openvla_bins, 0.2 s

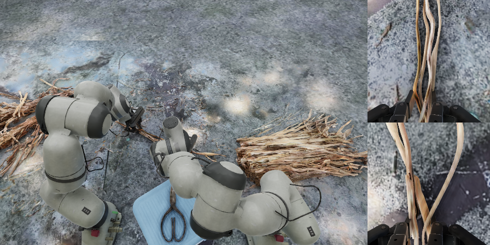R -18 155 1254, 11 46 88, -45 81 -37, 28. L -271 46 1330, 31 63 71, -46 76 -47, 29. Camera 1161, -2 -54 -84

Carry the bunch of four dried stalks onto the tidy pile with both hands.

128 128 128 141 134 123 0 128 128 128 128 128 128 0
